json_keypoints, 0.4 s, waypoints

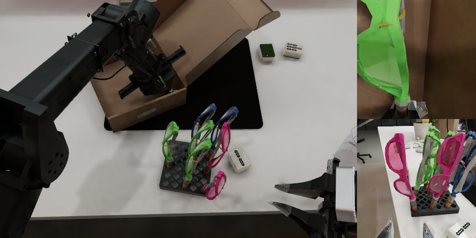R 217 -170 105, 32 94 -10, 95 -32 2, 28. L 498 25 21, 6 -40 -92, 40 -83 39, 10. Camera 72 3 603, 51 -1 -86, -1 -100 0
{"right": {"points": [178.3, -282.9, 116.8, 194.0, -162.1, 104.7, 239.4, -177.4, 105.8]}, "left": {"points": [491.1, 72.6, 131.0, 504.3, 12.7, 26.8, 492.3, 37.4, 15.3]}}

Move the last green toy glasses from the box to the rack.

{"right": {"points": [178.2, -282.8, 116.9, 194.1, -162.1, 104.8, 239.4, -177.4, 105.8]}, "left": {"points": [484.1, 76.9, 136.7, 499.3, 21.6, 30.8, 492.9, 38.8, 22.8]}}
